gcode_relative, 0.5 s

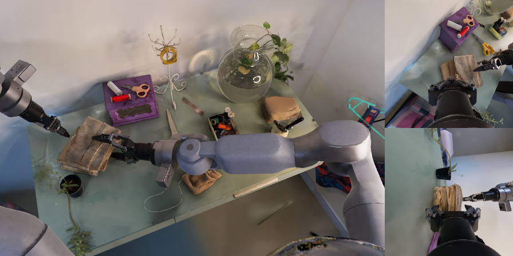R 456 351 74, 25 94 -22, 5 21 98, 93. L 484 444 98, 6 -30 -95, -52 -82 22, 0. Camera 38 94 846, 52 -2 -85, -3 -100 0

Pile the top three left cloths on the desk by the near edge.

T1 G91 G1 X0.2 Y-4.3 Z4.8 A0.0 B0.0 C-0.1 S72.6
T2 G91 G1 X1.4 Y6.8 Z22.1 A1.8 B-0.8 C0.5 S0.0
